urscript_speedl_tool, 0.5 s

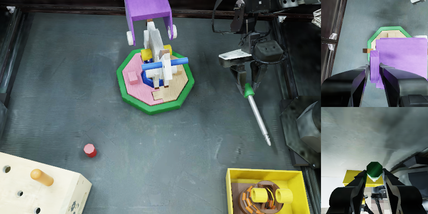R 266 628 362, 19 73 -66, 97 -1 26, 26. L -26 392 494, 34 94 8, 23 1 -97, 12. Camera 699, 4 90 44, 100 -5 0

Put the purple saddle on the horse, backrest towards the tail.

speedl(in_tool([0.000, 0.000, 0.000, 0.00, 0.00, 0.00]), a=5) # right
rq_move(255) # right
speedl(in_tool([0.011, 0.033, 0.048, 0.00, 0.01, 0.00]), a=5) # left
rq_move(255) # left
